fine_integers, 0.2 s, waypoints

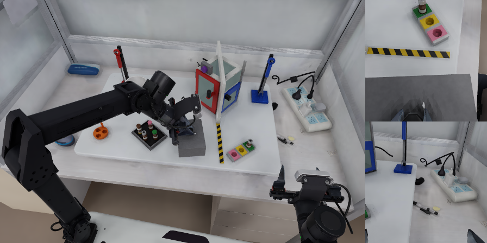R 243 -293 102, 100 2 -9, 3 -99 10, 88. L 316 32 123, 17 -63 -76, -97 -26 0, 17. Camera -110 -37 710, 61 13 -78, 18 -98 -2
24310,-29317,10211,22761,1342,20780,8780,31646,3206,12282,20676,-15810,7649,1690

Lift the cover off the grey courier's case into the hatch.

24311,-29318,10226,22759,1339,20785,8780,31525,1245,11575,20003,-16211,7609,0
